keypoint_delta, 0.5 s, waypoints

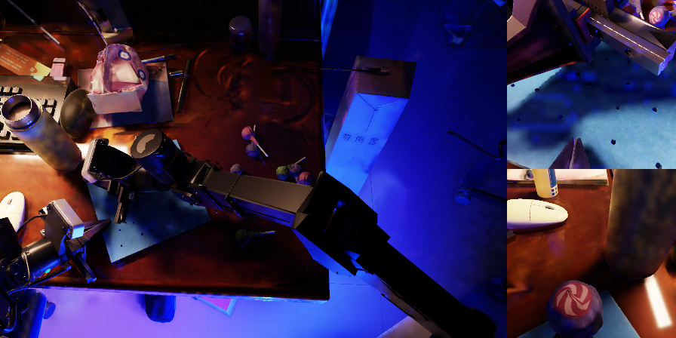R -294 723 302, -91 39 10, 10 -1 99, 3. L -280 750 227, 70 38 61, 66 -1 -75, 0. Camera 766, 0 91 41, 100 0 0

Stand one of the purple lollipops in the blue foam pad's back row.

R500505500500503487503504512 L501503499498503499498504499
